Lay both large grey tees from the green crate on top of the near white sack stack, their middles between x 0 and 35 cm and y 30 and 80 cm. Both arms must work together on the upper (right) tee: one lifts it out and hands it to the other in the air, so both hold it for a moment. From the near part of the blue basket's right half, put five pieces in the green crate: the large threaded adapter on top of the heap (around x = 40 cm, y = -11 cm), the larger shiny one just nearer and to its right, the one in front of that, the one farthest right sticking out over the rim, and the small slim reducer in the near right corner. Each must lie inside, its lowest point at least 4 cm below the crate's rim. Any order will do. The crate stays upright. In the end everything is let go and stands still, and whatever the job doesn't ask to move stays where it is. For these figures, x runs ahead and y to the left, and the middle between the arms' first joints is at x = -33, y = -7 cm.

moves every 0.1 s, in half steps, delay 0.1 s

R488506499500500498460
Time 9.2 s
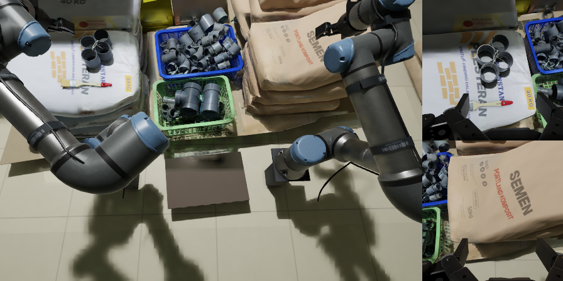C568 R609658418498588547600500503088 L369654414500587549600500501088

R476514500500500498460
R442532497502502494460
R418546498505502492472
R386560497505502488486
R378566498505502488500
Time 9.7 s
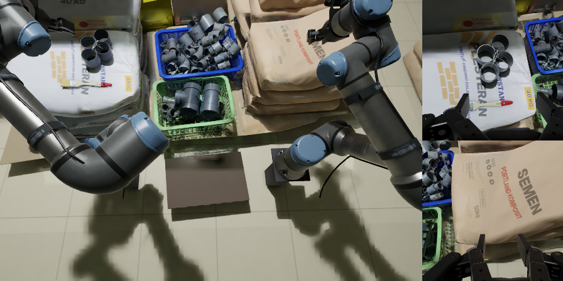C568 R598664417502588548600496502044 L369654414500587549600500501088

R370570496505504488500
R372570496505504488500
R370572494505502488500
R370574494505502486500
R372576490505502486500
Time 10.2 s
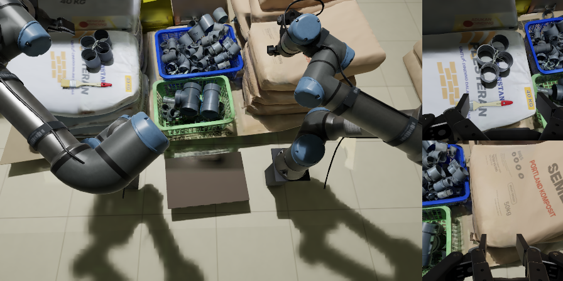C568 R569680416511585551599487500042 L369654414500587549600500501088

R377578488505504486500
R381582483505504486500
R381586479505504486500
R386590471505502486500
R390594467505502488500
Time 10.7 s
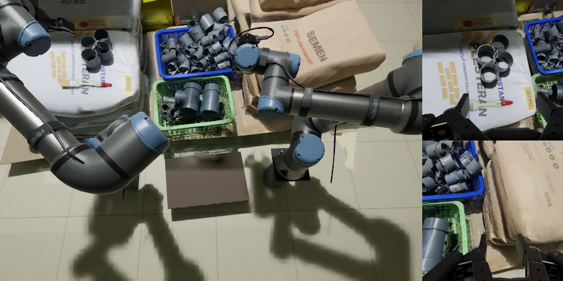C568 R541698413522581554597476496042 L369654414500587549600500501088

R399600458507502489500
R408604451507504487500
R420608440505504486500
R429610434505504486500
R433614431505502488500
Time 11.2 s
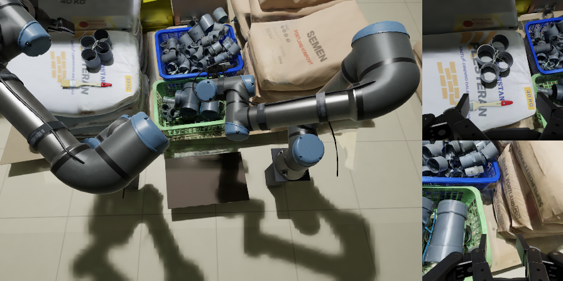C568 R520721402531576557594466493042 L369654414500587549600500501088

R435614431505502488500
R442608441503502492500
R450602452503502492500
R466576471
R477554484
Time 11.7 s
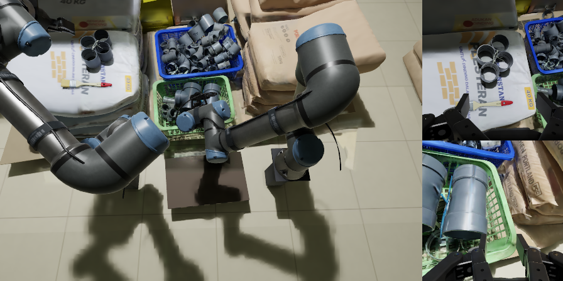C568 R507745389538571559591459491042 L369654414500587549600500501088

R492524495
R496512498
hold
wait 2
R504510504
R507520511
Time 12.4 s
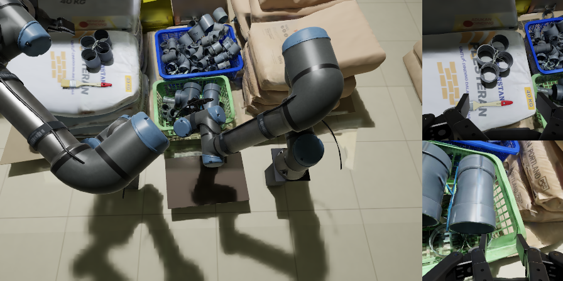C568 R506751388538571559591459490042 L369654414500587549600500501088

R518542525
R523556536
R529568542
R527566540
R523556536
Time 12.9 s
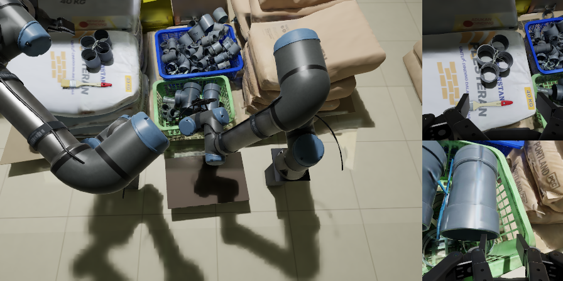C568 R510761394538571559591459490042 L369654414500587549600500501088

R520546530
R516534521
R513528517
R507514511
R504506504
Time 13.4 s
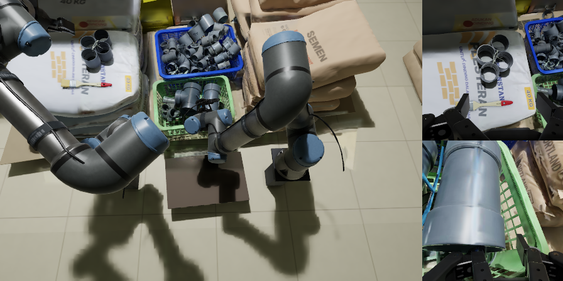C568 R513770399538571559591459490042 L369654414500587549600500501088

R502498500500500500460
R500498500500500500460
R500498500500500500460
R500498500500500500476
R500496500500500500489
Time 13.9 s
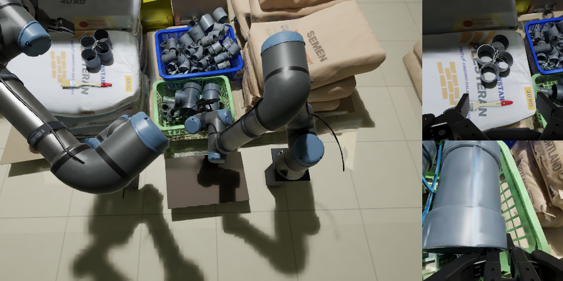C568 R514771399539571559591459490011 L369654414500587549600500501088

R500496500500500500489
R500486500500500500489
R498478500
R498452500
R498434498
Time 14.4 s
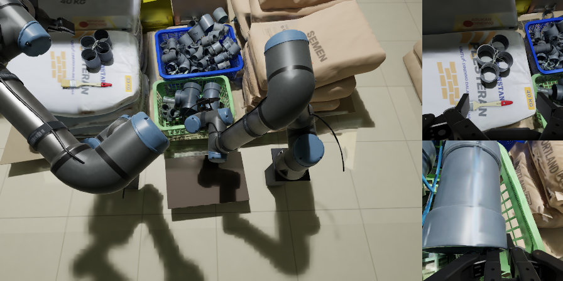C568 R514768399539571559591459490011 L369654414500587549600500501088

R498414496
R498410496
R498430498
R498452498
R498480498
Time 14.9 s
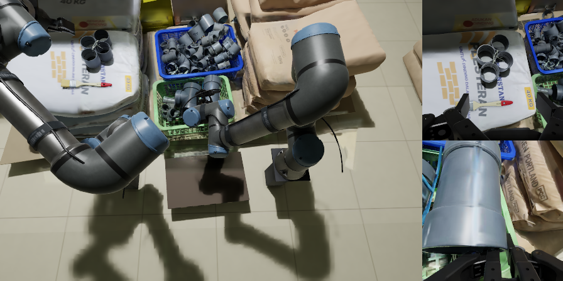C568 R514751399539571559591459490011 L369654414500587549600500501088

R498490500
hold
hold
R500486502
R500470502
R495432514497498510490 L514506505506506502460
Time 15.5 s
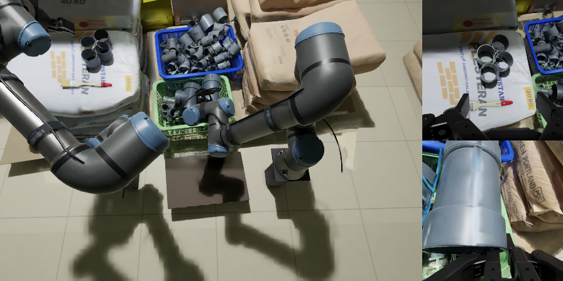C568 R514748399539571559591459490011 L369654414500587549600500501088

R486406523497494518490 L525510512512512503460
R462392545489484541490 L558522525526528506460
R441398560485476557490 L580530534533540509471
R428414573480472571490 L601540540541548511487
R426430572480472573490 L603540542543550511495
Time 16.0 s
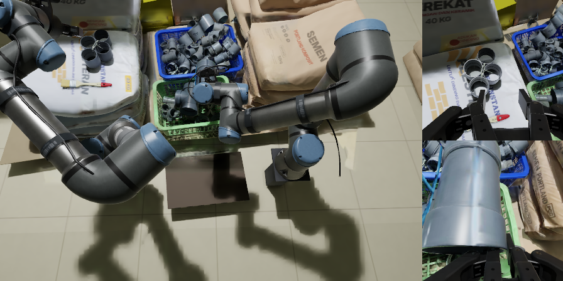C568 R506728407511582556599485502011 L380658419507578562598505483045

R424440570480470573490 L605540542545550512500
R422440570480470575490 L605538542545550514500
R422440570480470573490 L607540543543548511500
R422440572478470575490 L607540541543550511500
R422438570480470575490 L605542540543550511500
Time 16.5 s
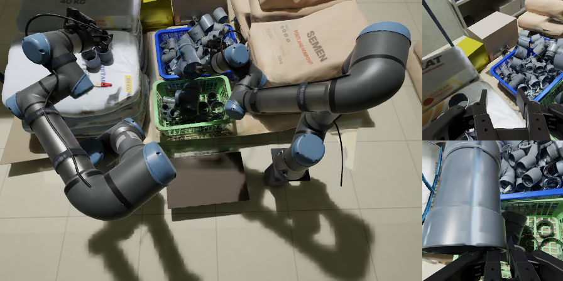C568 R488713423451579537587544522011 L403667429528554579584526452042

R422436570480470575490 L605540540545550512500
R431442565481474567490 L603542540543548511500
R437446559483476561490 L601540538541548511500
R457464541487484543490 L576532528529536508500
R470476528492488529490 L555522518520526506500
